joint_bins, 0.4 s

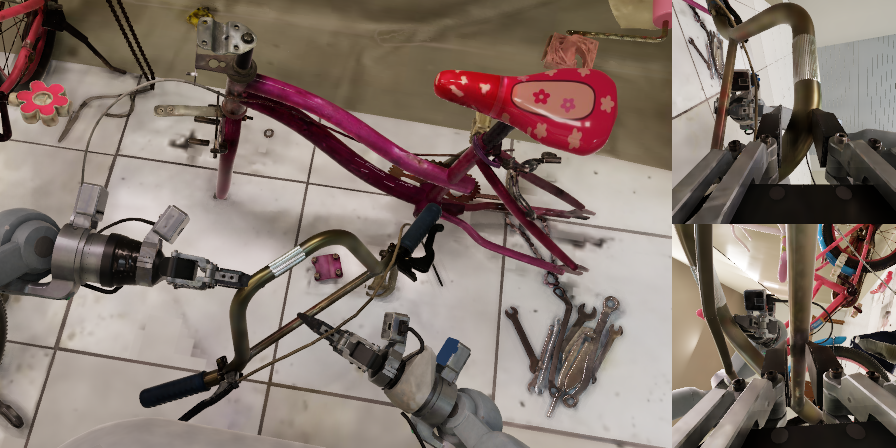R joints -63 61 -23 71 88 -14 -65, 290 63 289, 31 90 31, 24 25 -94, 14. L joints 50 -16 22 -99 -101 39 51, 303 125 391, 6 -98 -17, -15 -17 97, 21. Camera 109 -14 1196, 34 6 -94, 18 -98 0

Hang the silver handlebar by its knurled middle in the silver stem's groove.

128 127 128 130 128 128 130 90 128 128 128 128 128 128 128 0
